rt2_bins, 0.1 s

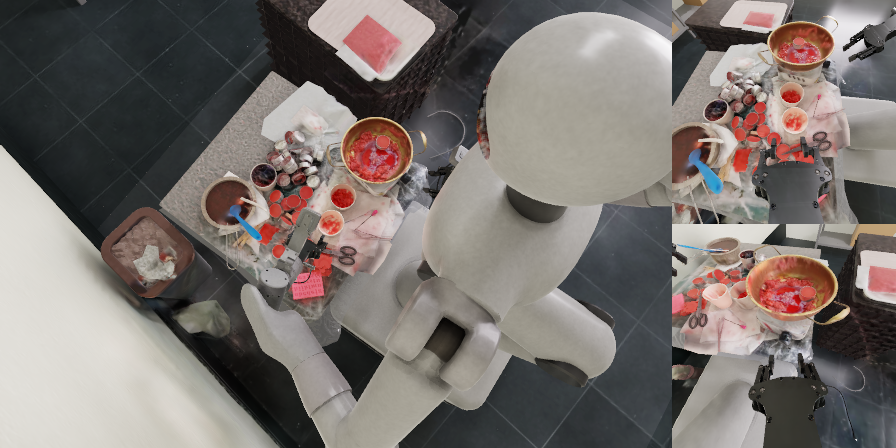R 132 -183 68, 76 20 -62, 24 -97 -1, 44. L 304 128 112, 12 -69 -72, -99 -16 0, 44. Camera 110 317 1243, 14 -21 -97, -83 -56 1

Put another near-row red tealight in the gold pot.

0 128 128 128 128 128 128 102 128 143 118 133 128 130 93
